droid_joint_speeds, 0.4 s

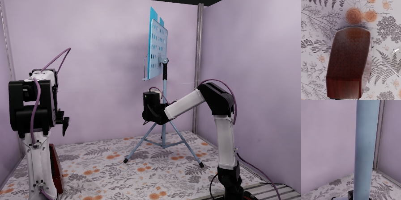R joints 38 99 65 34 74 0, 432 -181 300, 80 -60 -1, -60 -80 1, 84. L joints 3 97 104 -84 -4 3, 342 334 242, 21 8 -97, 0 -100 -8, 93. Camera -486 170 531, 93 -30 -20, -31 -95 0

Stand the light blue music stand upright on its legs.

[0.00, 0.00, -0.01, 0.04, 0.00, -0.01, 0.10, 0.11, -0.12, 0.07, -0.05, 0.17, 0.10, 0.00]
